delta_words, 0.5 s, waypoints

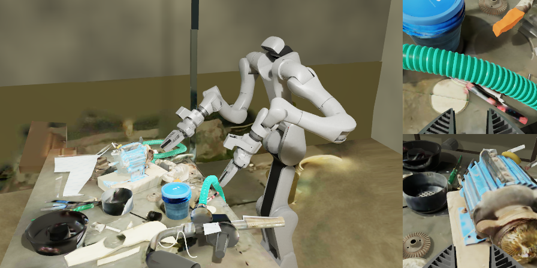R -176 690 1704, -70 58 -41, -51 -1 86, 35. L 91 748 1457, -52 85 4, 1 -4 100, 34. Camera 870, 0 34 94, 100 0 0

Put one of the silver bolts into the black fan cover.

R right 24 up 16 away 120 tipnear 4 cw 7 tipleft 5 open 1 L right 24 down 80 near 8 tipnear 2 ccw 2 tipright 17 open 1
